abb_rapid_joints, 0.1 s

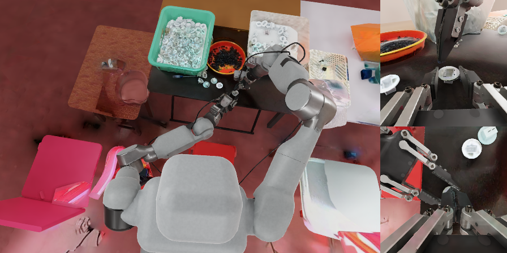R joints 49 70 -130 56 82 4 -60, 612 -180 49, 0 34 -94, 100 -3 0, 4. L joints 29 -79 35 -82 -38 10 -24, 609 -188 17, 80 -53 -27, -56 -83 0, 33. Camera -6 19 1139, 34 1 -94, 8 -100 1
T_ROB_R: MoveAbsJ [49.5,70.3,-129.8,56.4,81.9,4.4,-59.6], vmax, fine, tool0;
T_ROB_R: g_MoveTo 4.2;
T_ROB_L: MoveAbsJ [29.2,-79.3,34.8,-81.7,-38.5,10.2,-23.8], vmax, fine, tool0;
T_ROB_L: g_MoveTo 32.5;

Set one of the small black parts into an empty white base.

T_ROB_R: MoveAbsJ [47.4,70.7,-129.7,52.3,80.1,9.0,-63.0], vmax, fine, tool0;
T_ROB_R: g_MoveTo 0.0;
T_ROB_L: MoveAbsJ [27.8,-78.4,36.8,-81.7,-40.5,9.2,-24.7], vmax, fine, tool0;
T_ROB_L: g_MoveTo 0.0;
